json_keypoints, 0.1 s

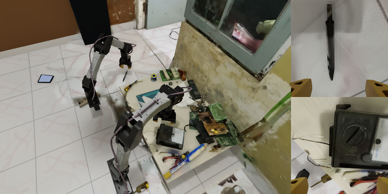R 329 -189 164, -2 0 -100, 82 -58 -1, 63. L 372 557 -65, 1 0 -100, 80 -61 1, 51. Camera 55 -517 938, 26 54 -80, 90 -44 0
{"right": {"points": [331.1, -188.7, 284.2, 295.2, -165.0, 164.7, 363.3, -213.1, 163.7]}, "left": {"points": [371.1, 556.5, 55.2, 400.6, 535.4, -64.6, 344.1, 578.4, -65.0]}}

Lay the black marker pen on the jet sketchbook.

{"right": {"points": [331.0, -188.7, 284.2, 294.7, -164.7, 164.7, 363.7, -213.4, 163.7]}, "left": {"points": [365.2, 561.2, 31.4, 390.2, 536.9, -88.7, 334.5, 579.9, -88.3]}}
